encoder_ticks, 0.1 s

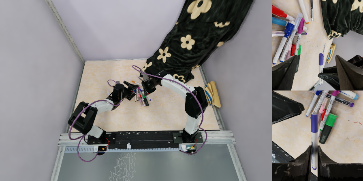R joints 36 106 88 -48 -16 8, 299 -21 115, 13 47 -88, 54 -77 -33, 12. L joints -30 87 36 24 4 -82, 341 58 106, 73 -50 -46, 32 -33 89, 81. Camera -159 27 963, 50 2 -87, -1 -100 -3
2459,3256,3047,1506,1862,2141,12,1701,3039,2454,2323,2091,1118,81

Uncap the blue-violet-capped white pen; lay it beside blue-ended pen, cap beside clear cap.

2466,3243,3062,1494,1795,2071,0,1639,3021,2437,2370,2030,1068,62
